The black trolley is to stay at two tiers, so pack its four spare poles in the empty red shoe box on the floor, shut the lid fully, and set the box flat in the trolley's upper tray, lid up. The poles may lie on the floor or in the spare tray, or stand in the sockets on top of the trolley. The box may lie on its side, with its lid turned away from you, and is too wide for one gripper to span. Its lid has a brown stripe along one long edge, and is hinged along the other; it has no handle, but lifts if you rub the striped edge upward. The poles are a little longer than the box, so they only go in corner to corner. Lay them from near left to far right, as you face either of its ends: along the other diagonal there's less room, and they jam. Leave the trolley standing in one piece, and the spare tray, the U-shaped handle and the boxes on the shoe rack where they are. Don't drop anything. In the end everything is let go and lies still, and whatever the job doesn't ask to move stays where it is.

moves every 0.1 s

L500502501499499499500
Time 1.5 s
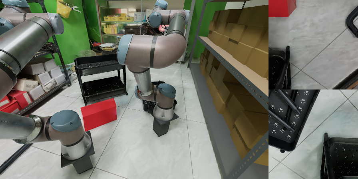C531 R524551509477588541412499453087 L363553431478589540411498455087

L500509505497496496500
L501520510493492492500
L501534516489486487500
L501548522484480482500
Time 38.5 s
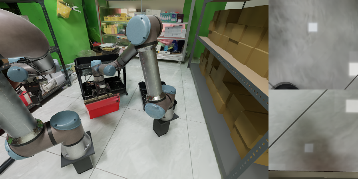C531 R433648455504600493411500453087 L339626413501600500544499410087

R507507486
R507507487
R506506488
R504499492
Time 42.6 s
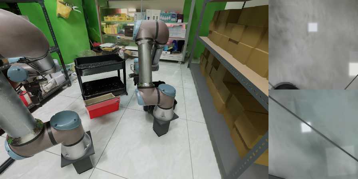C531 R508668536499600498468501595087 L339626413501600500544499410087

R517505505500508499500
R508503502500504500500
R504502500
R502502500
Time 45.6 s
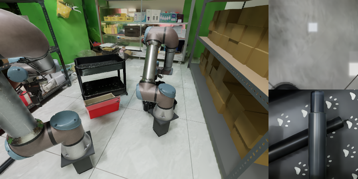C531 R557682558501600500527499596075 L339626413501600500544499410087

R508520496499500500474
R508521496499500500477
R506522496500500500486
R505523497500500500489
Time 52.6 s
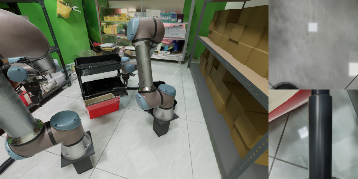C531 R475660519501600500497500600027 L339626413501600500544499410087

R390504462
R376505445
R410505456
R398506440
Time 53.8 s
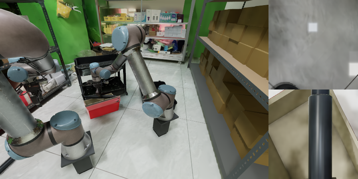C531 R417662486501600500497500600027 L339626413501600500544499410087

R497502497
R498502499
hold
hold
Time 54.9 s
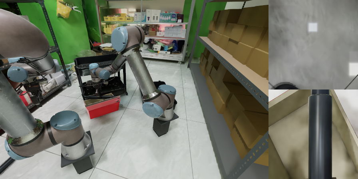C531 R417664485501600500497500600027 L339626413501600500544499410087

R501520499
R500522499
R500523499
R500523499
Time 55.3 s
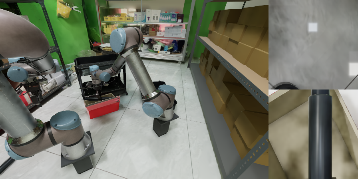C531 R417668485501600500497500600027 L339626413501600500544499410087

R501523499
R501523498
R501523498
R501523499
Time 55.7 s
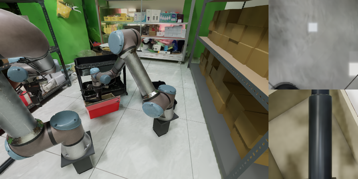C531 R417673485501600500497500600027 L339626413501600500544499410087

R500524499
R500524499
R500524499
R500523499
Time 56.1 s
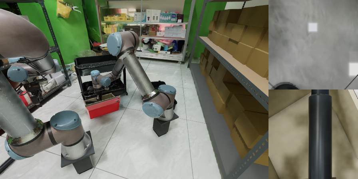C531 R417679485501600500497500600027 L339626413501600500544499410087

R500523499
R500523499
R500523499
R500523499
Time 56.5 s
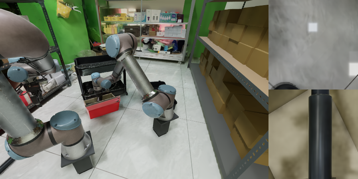C531 R417685485501600500497500600027 L339626413501600500544499410087

R500523499
R500523499
R500523500
R500523500
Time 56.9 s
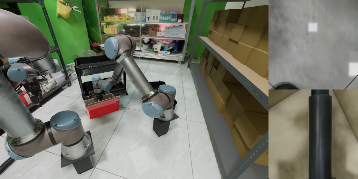C531 R417691485501600500497500600027 L339626413501600500544499410087

R499523500
R499523500
R499523500
R500519500
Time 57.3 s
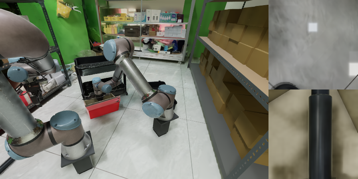C531 R417696485501600500497500600027 L339626413501600500544499410087

R500516500
R500511499500499501515
R500507500500499501515
R499504500500499501515
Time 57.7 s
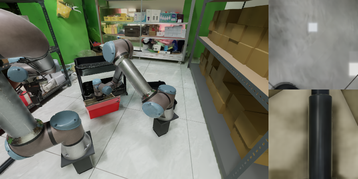C531 R417699485501600500496500600027 L339626413501600500544499410087

R500501499500500500515
R500495499500500500512
R501489499
R501483499
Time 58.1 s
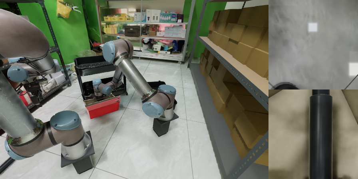C531 R417699485501600500496500600042 L339626413501600500544499410087

R500478500
R500476499
R500475500
R500475499
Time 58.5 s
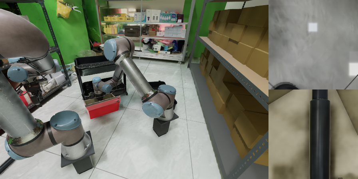C531 R417694485501600500496500600042 L339626413501600500544499410087

R500475499
R500475499
R500475499
R500475500
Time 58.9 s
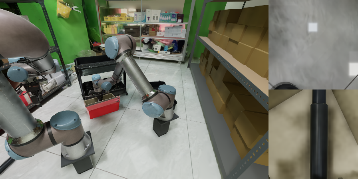C531 R417688485501600500496500600042 L339626413501600500544499410087

R500474500
R500474500
R500474499
R500475499
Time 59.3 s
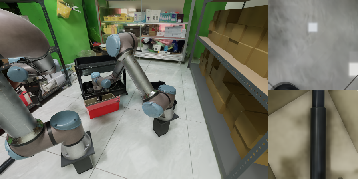C531 R417683485501600500496500600042 L339626413501600500544499410087

R500475499
R500475499
R500475499
R500475499
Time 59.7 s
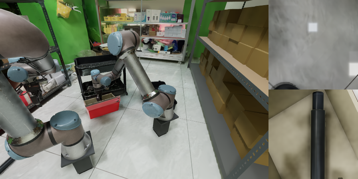C531 R417677485501600500496500600042 L339626413501600500544499410087

R500475500
R500474500
R499474500
R499479500
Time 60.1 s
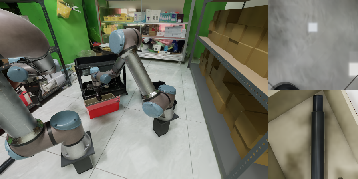C531 R417671485501600500496500600042 L339626413501600500544499410087

R499485500
R499491500
R499495500
R499497500
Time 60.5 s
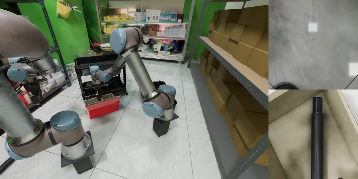C531 R417668485501600500496500600042 L339626413501600500544499410087

hold
hold
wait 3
R508500507
R529498524500503500500
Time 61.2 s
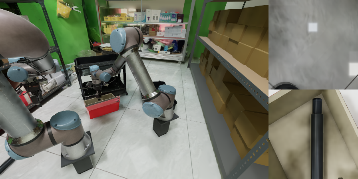C531 R417668486501600500496500600042 L339626413501600500544499410087

R561495546500506500500
R595491566500510500500
R585492557500509500500
R606491561500511500500
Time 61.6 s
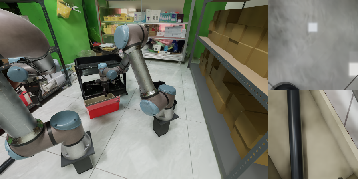C531 R434666498501600500502500600042 L339626413501600500544499410087

R619490557500512500500
R598492543500510500500
R605493538500510500500
R598494528500510500500
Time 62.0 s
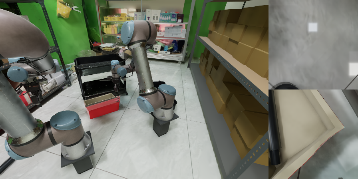C531 R456664509501600500510500599042 L339626413501600500544499410087

R583495520500508500500
R560497513500506500500
R537498506500503500500
R520499503
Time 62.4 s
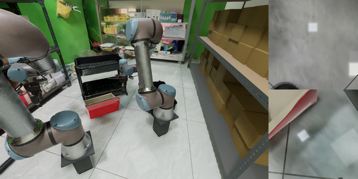C531 R475663514501600500517499599042 L339626413501600500544499410087

R510500501
R505500500
R503500500
hold
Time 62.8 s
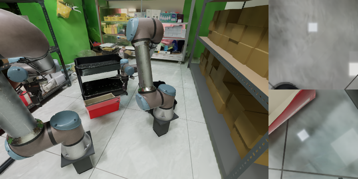C531 R477663515501600500517499599042 L339626413501600500544499410087

hold
hold
R505501503500501500500
R522506512500502500500
R549512524500505500500
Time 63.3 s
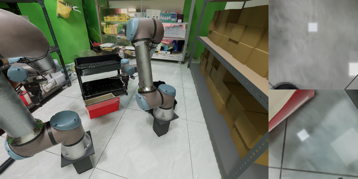C531 R479663516501600501518499598042 L339626413501600500544499410087

R580520536500507500500
R610528541499509500500
R594523533499508500500
R611526530499509500500
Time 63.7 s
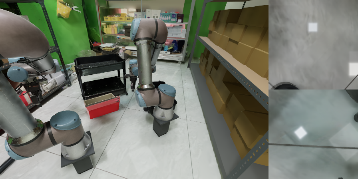C531 R498668524501600500523500597042 L339626413501600500544499410087

R624528523500510500500
R601523516500508500500
R612525508500509500500
R614524500500509500500
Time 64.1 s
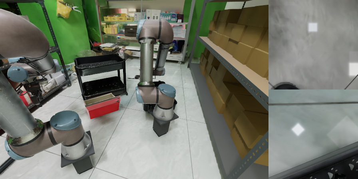C531 R527674529501600500531500595042 L339626413501600500544499410087

R616524493499509500500
R607522488499509500500
R584517487499507500500
R556512489500505500500
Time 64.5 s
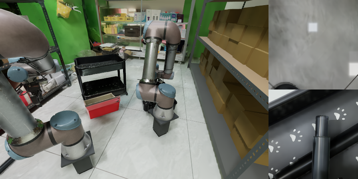C531 R551679528501600500537500593042 L339626413501600500544499410087

R532508492
R516505495
R507503498
R503502499
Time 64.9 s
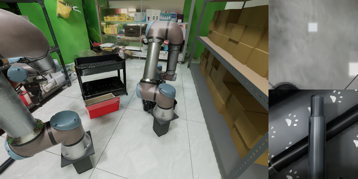C531 R558680526501600500539500592042 L339626413501600500544499410087

hold
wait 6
R502504499
R504509497
R506514496500500500504
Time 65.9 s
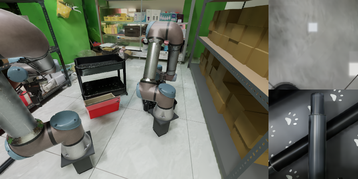C531 R559681526501600500540500592042 L339626413501600500544499410087

R508517495
R508519495500500500506
R508520495500500500506
R507521496
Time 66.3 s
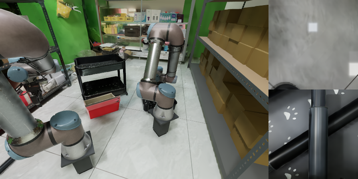C531 R561686525501600500540500592047 L339626413501600500544499410087

R505522497
R503522498
R502522498
R501519499
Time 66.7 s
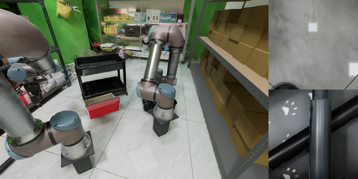C531 R561691524501600500539500592048 L339626413501600500544499410087

R501515500
R501510500
R501506500
R501503500500500500460
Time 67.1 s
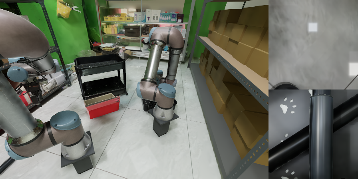C531 R562694524501600500539500592048 L339626413501600500544499410087

R501501500500500500460
R501500501500500500460
hold
R500497501500500500464
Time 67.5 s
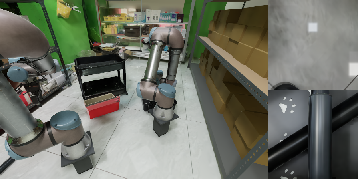C531 R562694524501600500539500592027 L339626413501600500544499410087

R500496500500500500473
R500494500500500500473
R500492500500500500473
R500492500
